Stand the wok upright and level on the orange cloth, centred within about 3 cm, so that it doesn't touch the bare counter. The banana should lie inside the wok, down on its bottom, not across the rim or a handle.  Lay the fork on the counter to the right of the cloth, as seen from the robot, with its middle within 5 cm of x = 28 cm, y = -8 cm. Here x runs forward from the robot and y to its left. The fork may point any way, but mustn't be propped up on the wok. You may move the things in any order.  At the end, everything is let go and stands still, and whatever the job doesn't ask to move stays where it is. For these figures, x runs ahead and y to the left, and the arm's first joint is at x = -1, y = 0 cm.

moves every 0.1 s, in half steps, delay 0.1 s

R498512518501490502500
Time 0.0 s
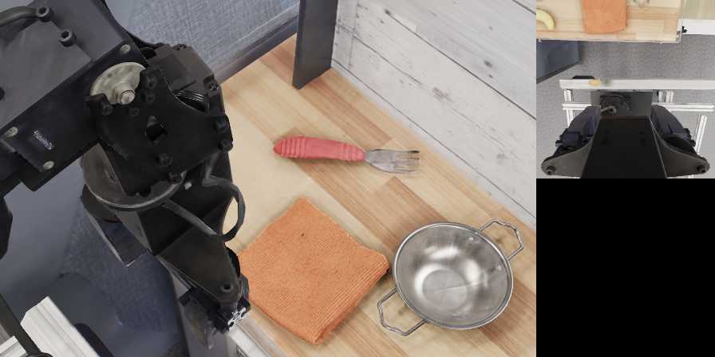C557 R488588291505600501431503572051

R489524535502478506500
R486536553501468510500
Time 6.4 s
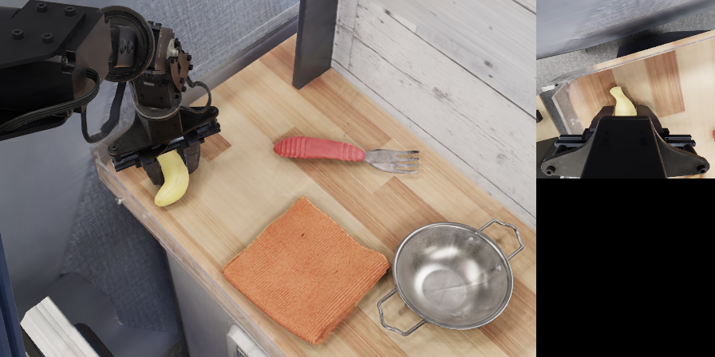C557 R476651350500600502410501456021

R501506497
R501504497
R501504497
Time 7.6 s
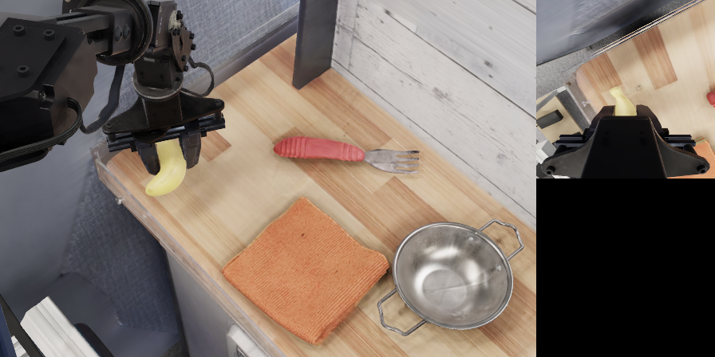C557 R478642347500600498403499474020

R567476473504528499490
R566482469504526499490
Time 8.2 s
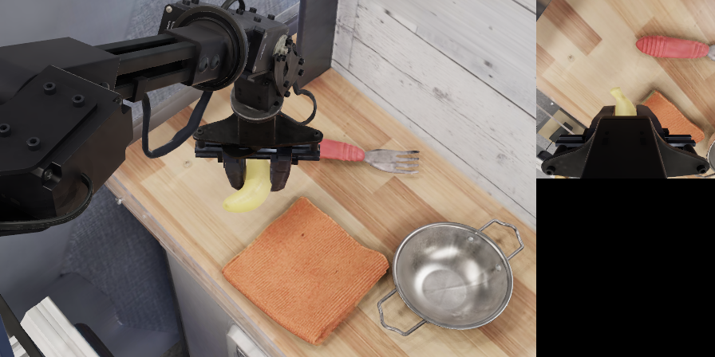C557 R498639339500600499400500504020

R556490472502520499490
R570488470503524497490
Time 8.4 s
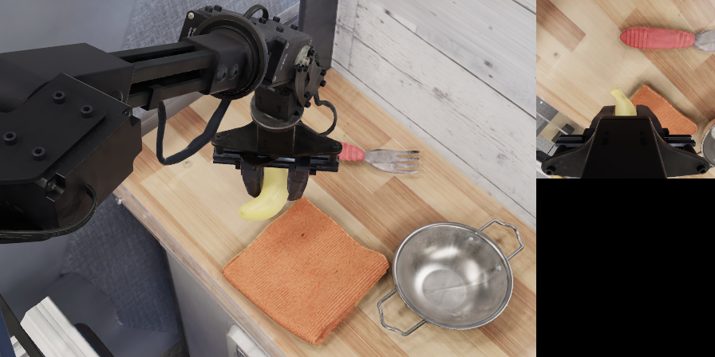C557 R503639335500600499401500512020

R550488479501518497490
R548488479501516497490
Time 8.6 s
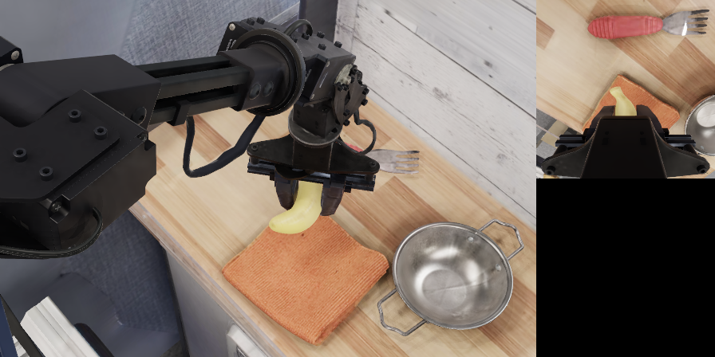C557 R508638333500600500402500518020

R559492474502520499490
R569492468502524499490
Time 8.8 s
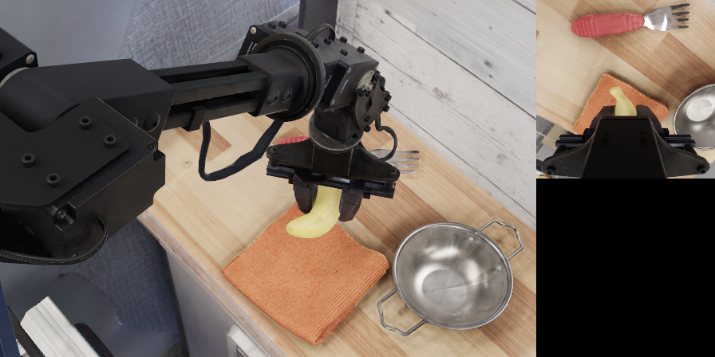C557 R513637331501600500403501524020

R549492477502518499490
R547492478502516499490
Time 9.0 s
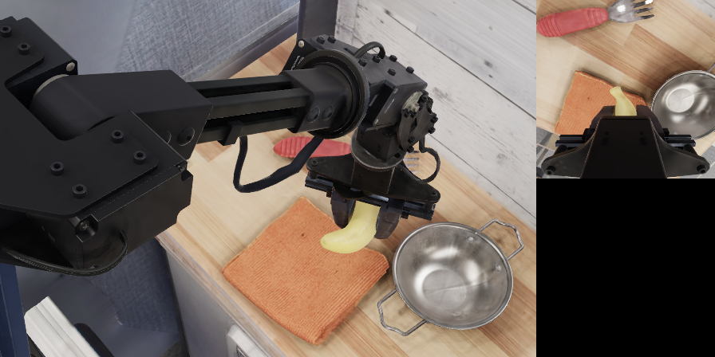C557 R520638327501600501406501534020

R557492474502520499490
R569492468502526499490
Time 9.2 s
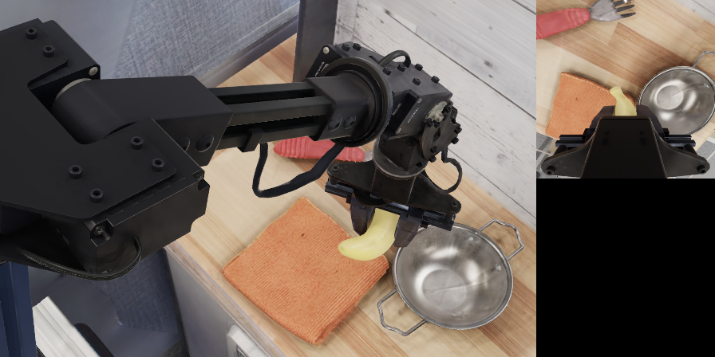C557 R524638326501600501407501537020

R547492478500518500490
R537506483500518500490
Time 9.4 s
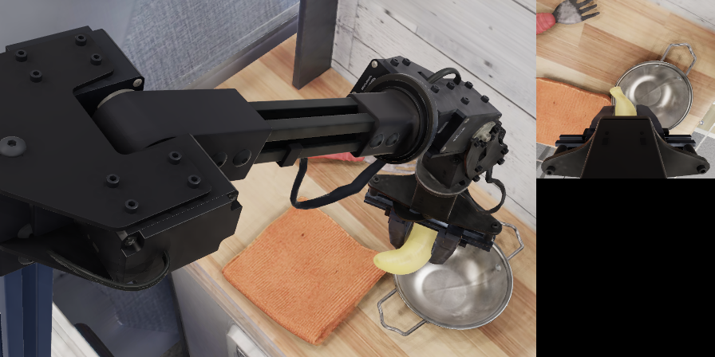C557 R530638323501600501410500544020

R537518483501520497490
R537522483501522497490
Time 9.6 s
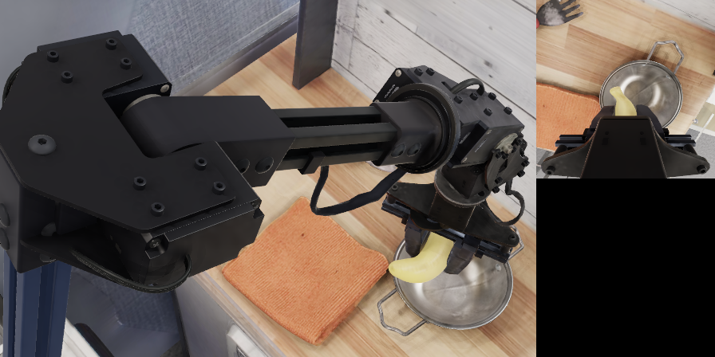C557 R533640321500600500413500550020

R525510487501516497490
R514508497
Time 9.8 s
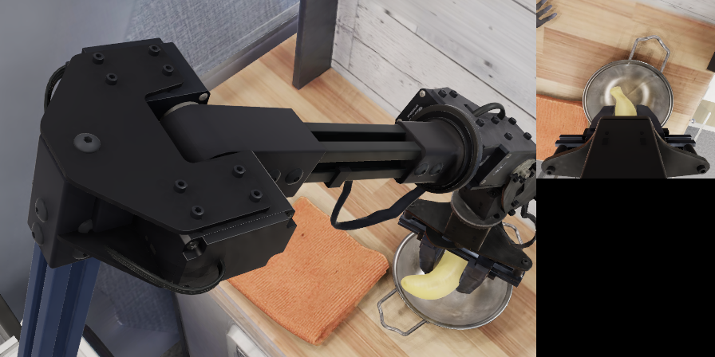C557 R536642319499600500416500554020

R509512501
R507514502
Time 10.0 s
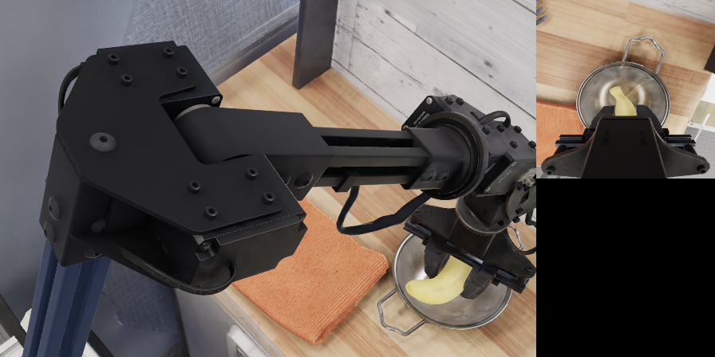C557 R537644319500600500417500555020

R504510501
R504506501
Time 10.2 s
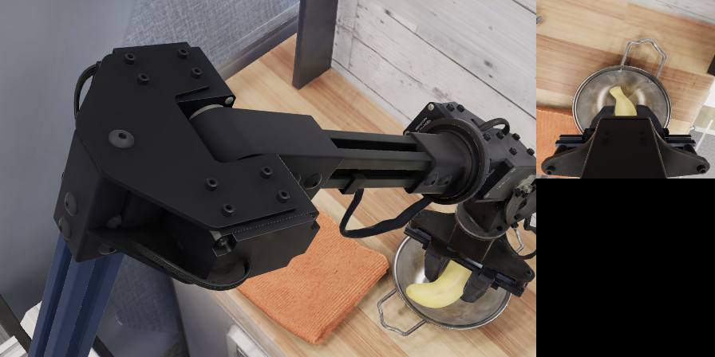C557 R537646319500600500417500555020

R506504500
R504506501
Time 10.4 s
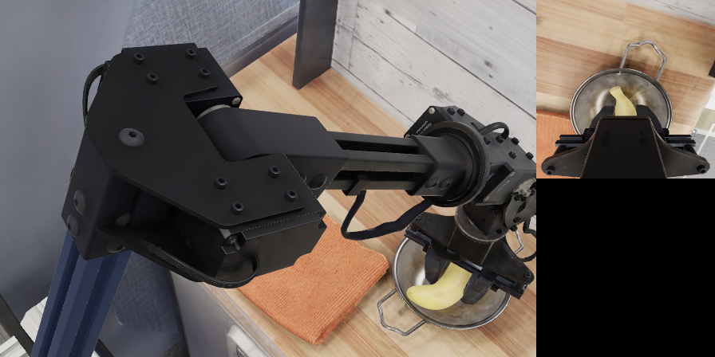C557 R537647320501600500417500555020

R504506499
R504504499
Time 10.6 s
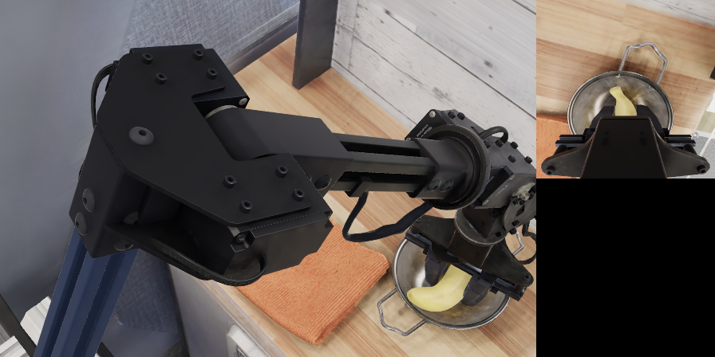C557 R537648320501600500417500555020

hold
R502496499
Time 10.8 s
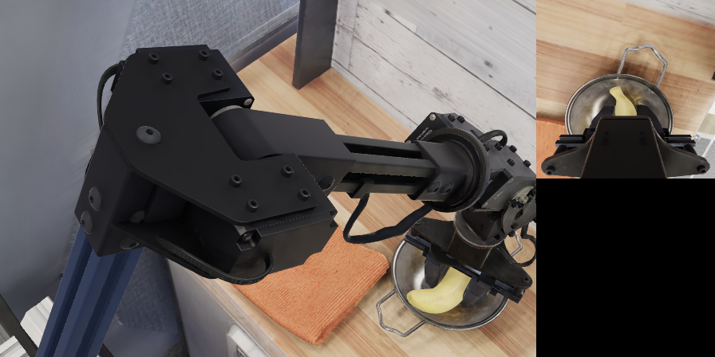C557 R538649320501600500417501555020

R502494499
R502494499
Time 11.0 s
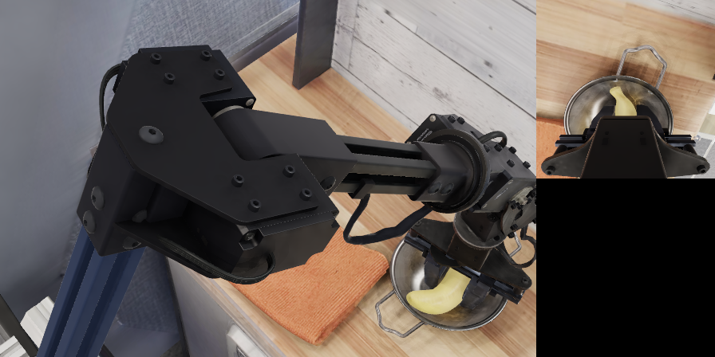C557 R538649320501600500417500555020

R504492499
R502492499
R502494499
R502494499
hold
R500498500500500500514
R500498500500500500510
R500498500500500500508
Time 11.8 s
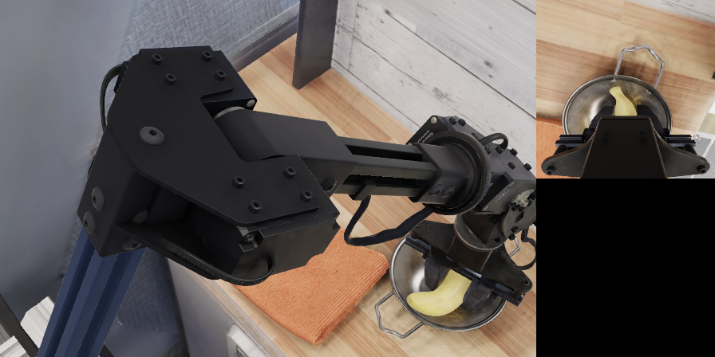C557 R538649319501600500417500556029

hold
hold
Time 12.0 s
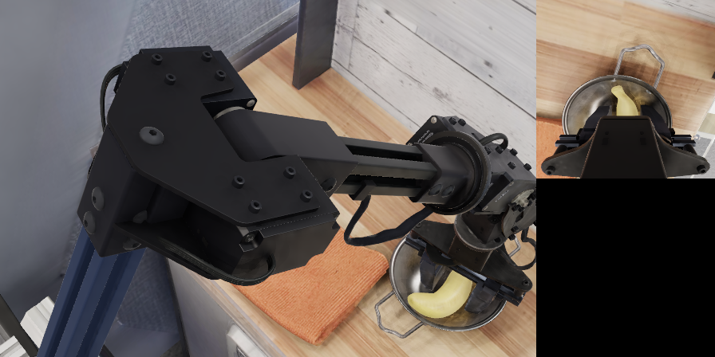C557 R538649319501600500417500556029

hold
R500480500496504495500
R500458500493508492500
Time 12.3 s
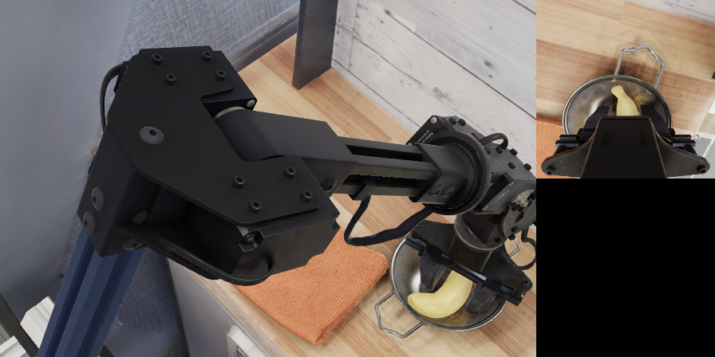C557 R538649319501600500417501556029

R492440513487514486500
R482434527485518480500
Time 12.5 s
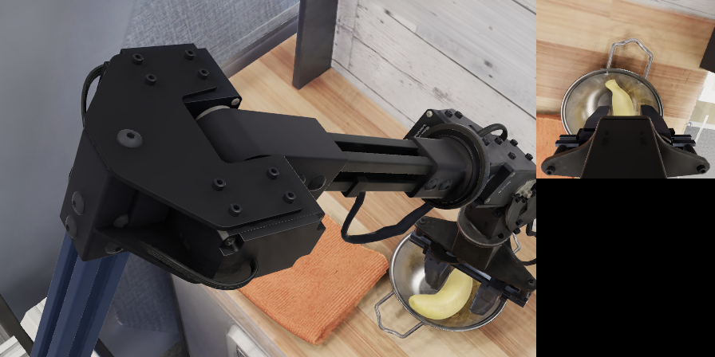C557 R538645318504600495421506561029

R472456541487512481500
R470480542491506486500
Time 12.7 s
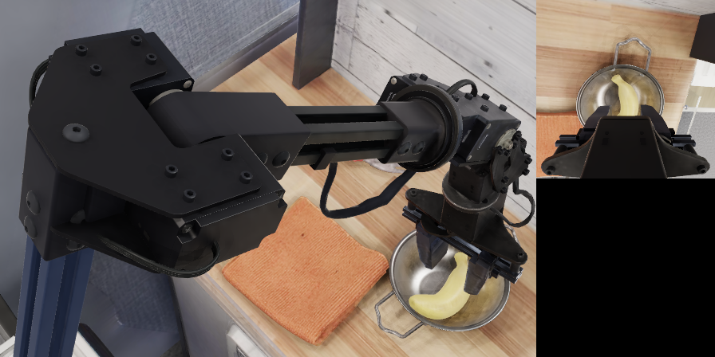C557 R536640321510599489426515566029

R471494533493504492500
R481494524496502495500
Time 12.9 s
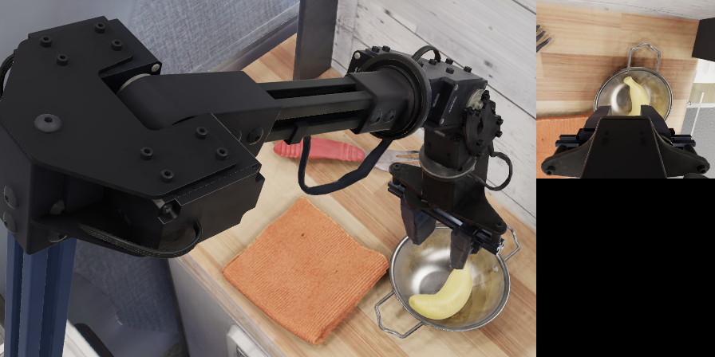C557 R533638325514598486429520568029

R485500518496504495500
R487504517494506494500
